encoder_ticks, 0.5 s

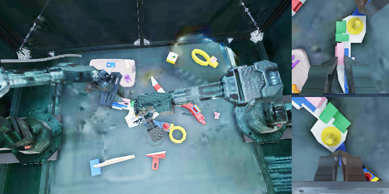R joints -5 34 -10 -1 66 -116, 43 19 26, 2 -2 -100, 38 -93 2, 0. L joints 28 7 32 -22 39 -118, 125 107 59, -11 -33 -94, -95 33 0, 11. Camera -168 27 795, 37 -3 -93, -9 -100 -1
1994,2432,1935,2033,2800,732,0,2369,2123,2416,1792,2489,703,11

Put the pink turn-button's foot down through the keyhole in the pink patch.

1993,2434,1958,2043,2767,740,0,2366,2129,2416,1797,2487,696,0
